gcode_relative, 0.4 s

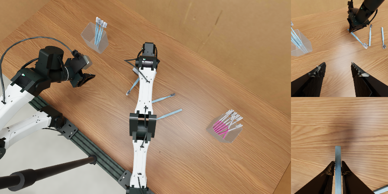R 447 81 55, 7 24 -97, 4 -97 -24, 11. L 267 225 217, 66 -24 -71, -33 -94 0, 53. Camera 170 -147 946, 21 15 -97, 62 -79 1

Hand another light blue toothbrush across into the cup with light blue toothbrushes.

T1 G91 G1 X3.8 Y-25.3 Z2.3 A6.4 B9.8 C-10.0 S0.0
T2 G91 G1 X1.3 Y-40.0 Z-10.7 A-3.9 B-7.7 C5.3 S53.7
